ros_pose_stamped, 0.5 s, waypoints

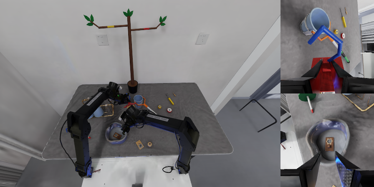R 234 80 141, 5 63 -78, 87 -41 -27, 28. L 426 43 194, 19 -69 -70, -15 -73 67, 16. Camera -125 -22 880, 68 -3 -73, -4 -100 1
right_pose: {position: {x: 0.2343, y: 0.0803, z: 0.1415}, orientation: {x: -0.818, y: -0.469, z: -0.188, w: 0.275}}
right_gripper: {position: 0.0281}
left_pose: {position: {x: 0.4262, y: 0.0428, z: 0.1940}, orientation: {x: 0.922, y: -0.034, z: 0.115, w: 0.369}}
left_gripper: {position: 0.0165}

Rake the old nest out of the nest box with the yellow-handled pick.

right_pose: {position: {x: 0.2541, y: 0.0147, z: 0.1518}, orientation: {x: -0.818, y: -0.461, z: -0.245, w: 0.243}}
right_gripper: {position: 0.0296}
left_pose: {position: {x: 0.3989, y: 0.0774, z: 0.1982}, orientation: {x: 0.916, y: -0.101, z: 0.202, w: 0.331}}
left_gripper: {position: 0.0000}
